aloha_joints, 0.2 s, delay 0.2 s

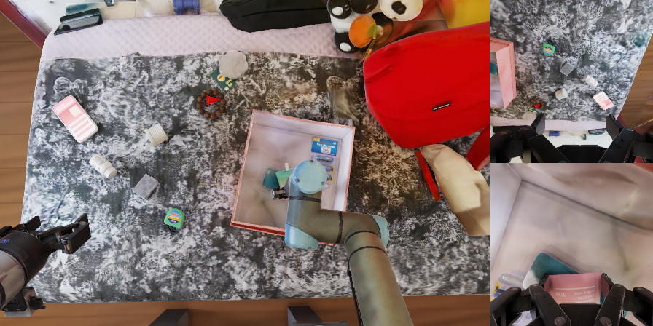R joints 81 -79 127 -139 -91 -16, 458 -186 41, 0 0 -100, -15 99 0, 73. L joints 73 -127 112 -104 -83 -16, 369 309 435, 48 -2 -88, -1 100 -3, 88. Camera 328 -37 1097, 21 0 -98, -2 -100 0
[1.269, -2.221, 1.959, -1.809, -1.453, -0.273, 1.00, 1.421, -1.377, 2.216, -2.425, -1.581, -0.288, 0.84]

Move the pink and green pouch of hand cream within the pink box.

[1.269, -2.221, 1.959, -1.809, -1.453, -0.273, 1.00, 1.385, -1.487, 2.174, -2.270, -1.581, -0.256, 0.37]
